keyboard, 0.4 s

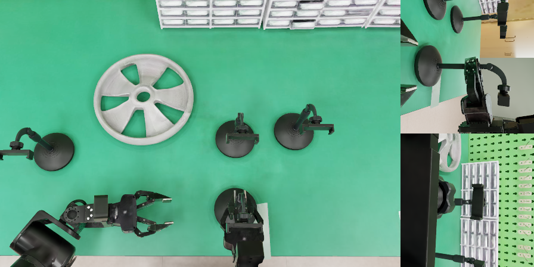R 83 814 154, -1 19 98, 100 0 1, 16. L -87 856 128, 98 18 8, 9 0 -100, 49. Camera 947, -1 93 36, 100 1 0

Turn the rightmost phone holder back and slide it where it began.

R> d101 w25 x16 L> a2
